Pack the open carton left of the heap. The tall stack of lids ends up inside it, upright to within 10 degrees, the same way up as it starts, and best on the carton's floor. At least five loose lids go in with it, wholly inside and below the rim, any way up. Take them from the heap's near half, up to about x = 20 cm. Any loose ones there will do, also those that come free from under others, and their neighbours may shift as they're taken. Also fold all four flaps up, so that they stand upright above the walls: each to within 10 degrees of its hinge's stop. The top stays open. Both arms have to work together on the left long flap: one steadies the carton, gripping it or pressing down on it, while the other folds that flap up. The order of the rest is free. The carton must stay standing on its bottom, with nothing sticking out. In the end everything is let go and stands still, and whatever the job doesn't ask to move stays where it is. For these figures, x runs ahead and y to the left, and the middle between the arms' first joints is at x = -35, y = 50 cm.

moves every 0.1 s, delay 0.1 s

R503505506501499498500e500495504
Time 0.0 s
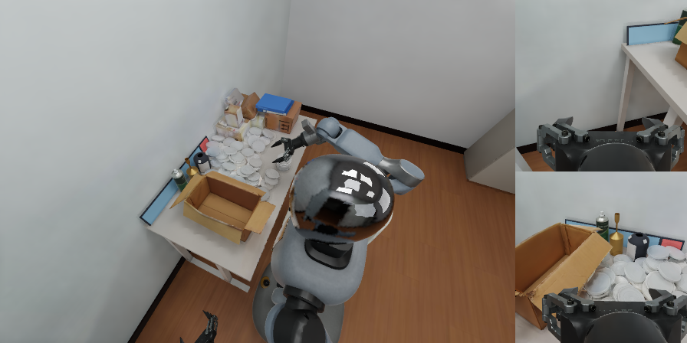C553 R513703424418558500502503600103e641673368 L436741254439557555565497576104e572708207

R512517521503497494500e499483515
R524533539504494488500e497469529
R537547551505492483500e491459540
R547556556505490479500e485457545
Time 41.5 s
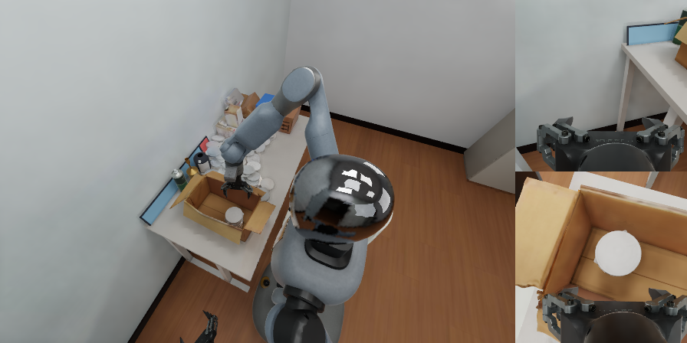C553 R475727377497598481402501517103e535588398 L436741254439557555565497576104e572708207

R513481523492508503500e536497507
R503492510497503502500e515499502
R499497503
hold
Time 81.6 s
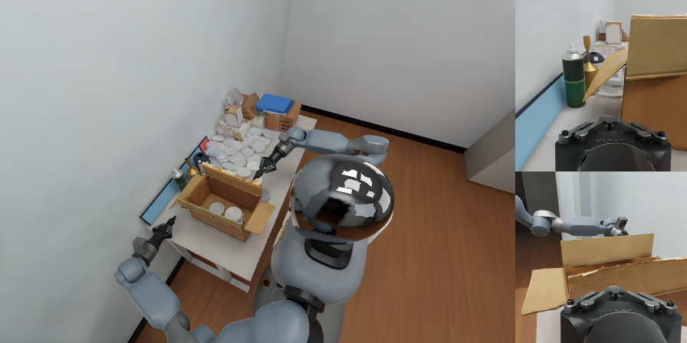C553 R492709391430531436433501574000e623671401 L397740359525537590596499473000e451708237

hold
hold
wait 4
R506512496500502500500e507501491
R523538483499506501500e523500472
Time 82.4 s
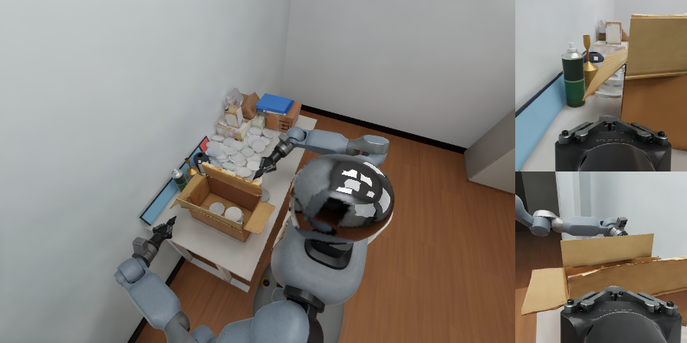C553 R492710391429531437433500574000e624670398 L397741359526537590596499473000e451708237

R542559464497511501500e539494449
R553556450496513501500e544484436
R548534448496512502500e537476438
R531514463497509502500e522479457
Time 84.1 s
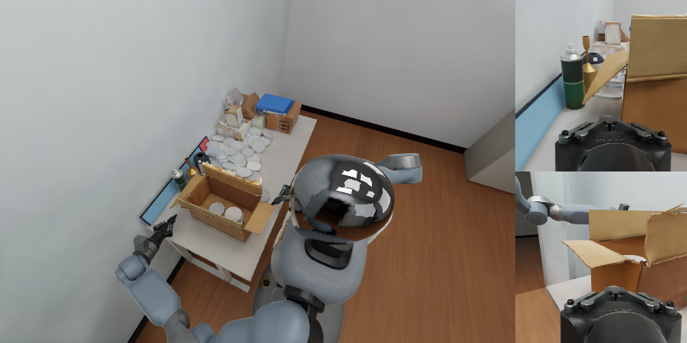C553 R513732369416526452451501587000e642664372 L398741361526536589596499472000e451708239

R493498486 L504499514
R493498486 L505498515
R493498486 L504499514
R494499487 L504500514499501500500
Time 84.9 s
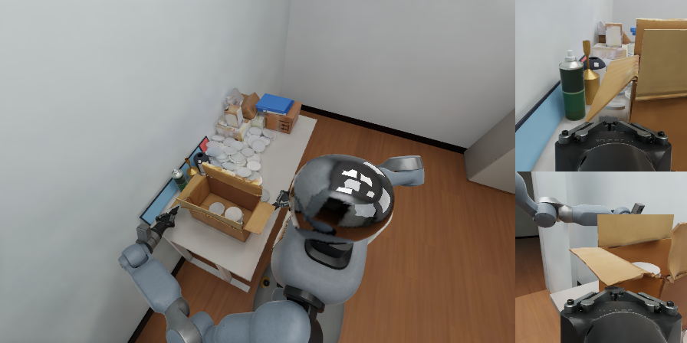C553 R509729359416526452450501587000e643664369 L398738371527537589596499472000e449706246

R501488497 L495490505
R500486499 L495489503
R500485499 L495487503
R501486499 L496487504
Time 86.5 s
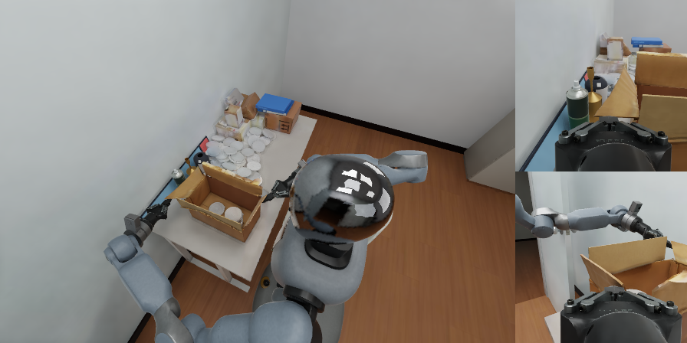C553 R502711362416526452451501587000e643659371 L397718372526538589596498472000e444699244

R488495505 L511489497
R488497506 L512490497
R490498506 L512492497
R500496504 L504492496
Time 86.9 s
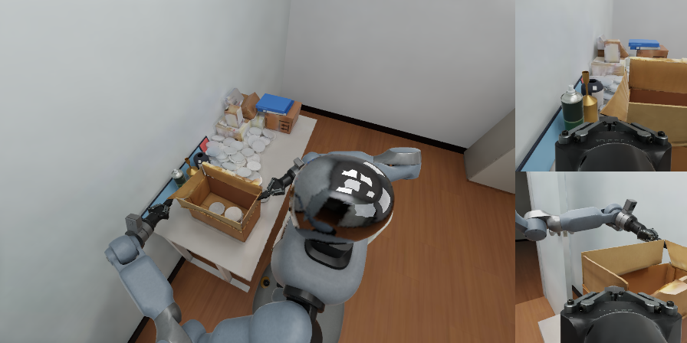C553 R497709364416526452450501587000e641661375 L401714370526538589596498472000e445700240

R508493503 L496491495
R512492503 L491490494
R510493502 L491492494
R508492503 L493491494
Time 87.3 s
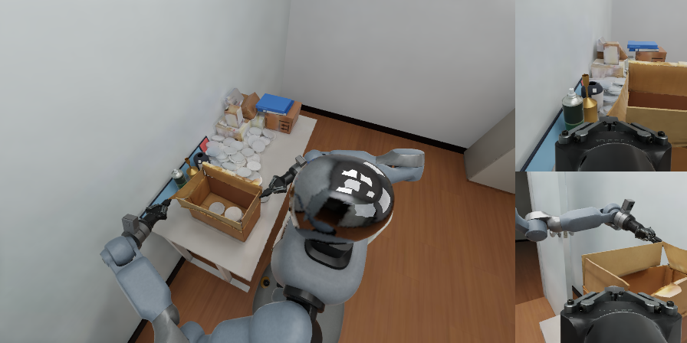C553 R500706365416525452450501587000e642660373 L399711368527537589596499472000e444698239

R508489503 L495489493
R508488504 L496487493
R506490503 L497489494e495491493
R506491504501500499540 L499488494501501500540e495490492
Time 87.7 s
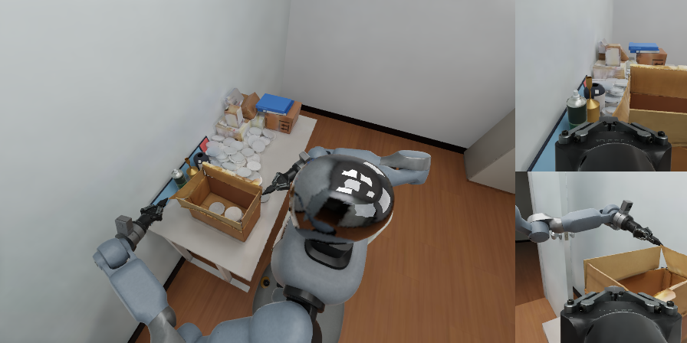C553 R503702366416525452450501587000e643658368 L397707365527537589596498472000e443696238

R507490505500500499540 L498489493500500500540
R508490506500500500540 L498489493500500500540
R507492506501500500540 L499489494500501500540
R507492508501501499540 L498489493500501500540
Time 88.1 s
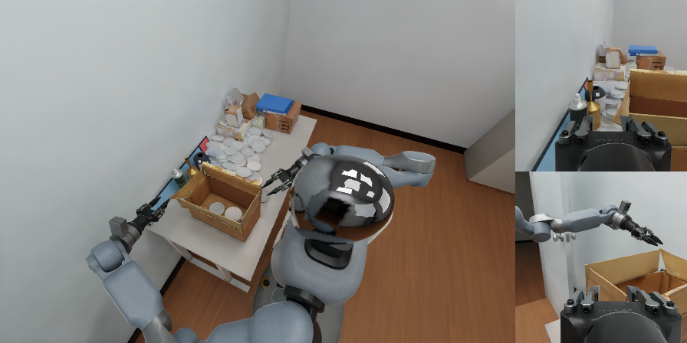C553 R506697368416525451450501587045e644657365 L396703362527537589596498472047e441693235

R508491508500501499540 L496489492500500500540
R508491509500500500536 L496489491500500500535
R507493508500500500523 L497490493500500500522e496489491
R504498506500501499511 L499494497500500500510e497491493
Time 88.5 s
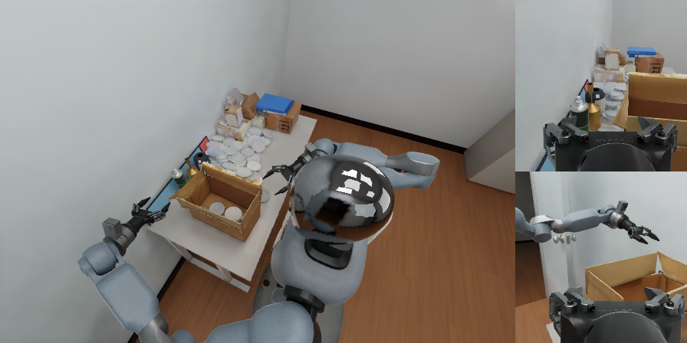C553 R508693371416525451450501586096e645656363 L394698359527537589596498472097e440691233

R502500502
R501500501 L502501501
hold
hold
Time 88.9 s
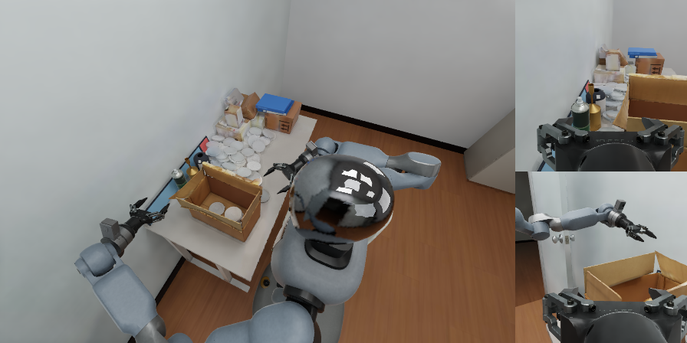C553 R509693372416526452450501587103e645656362 L394698358527537589596498472103e440689232

hold
hold
hold
hold
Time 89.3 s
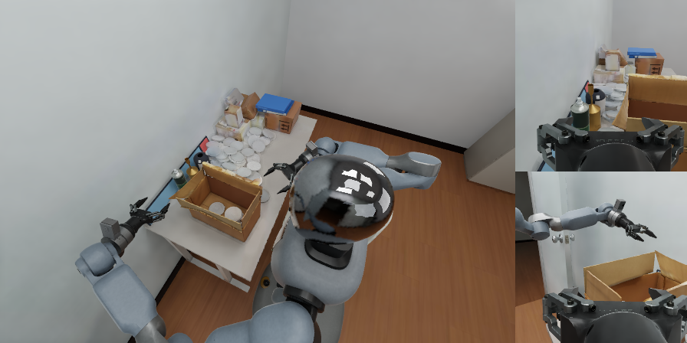C553 R509693372416526452451501587103e645655362 L394697358527537589596498472103e440689232

hold
hold
hold
hold
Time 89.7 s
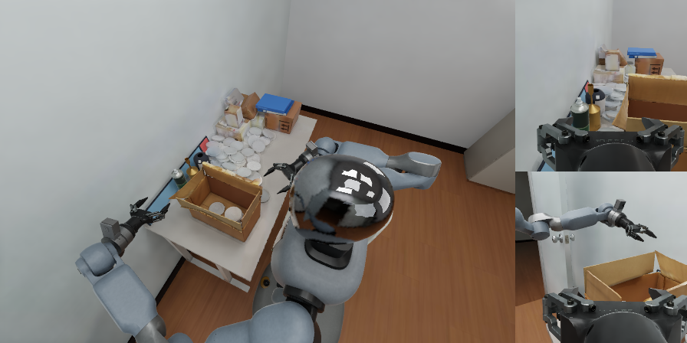C553 R509693372416526452451501587103e645655362 L394698359527537589596498472103e440689232

hold
hold
hold
hold
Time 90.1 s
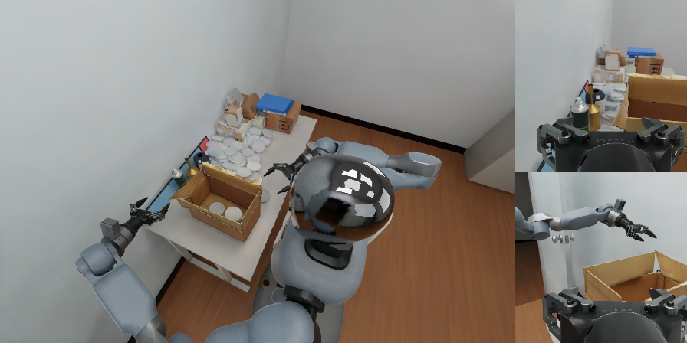C553 R509693372416526452451501587103e645655362 L394698359527537589596498472103e440689232

done
